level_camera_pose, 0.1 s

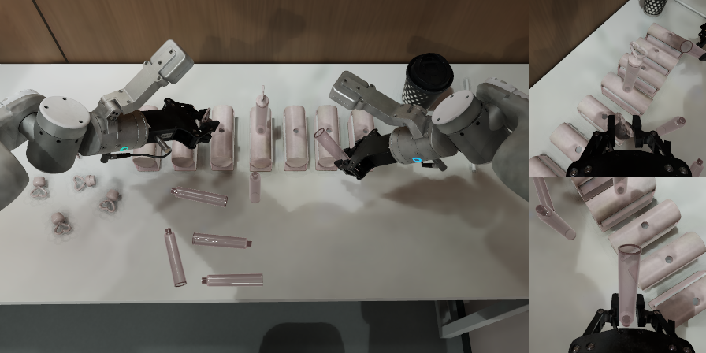R 153 763 389, -47 85 26, 53 3 85, 19. L -85 702 425, 64 61 47, 61 -4 -79, 21. Camera 872, 1 91 42, 100 -2 0
R538691347453585526553503585019 L479675356564561547561496421021

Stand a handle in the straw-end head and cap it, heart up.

R540691350447579530554503584007 L486673356564561546561496421000
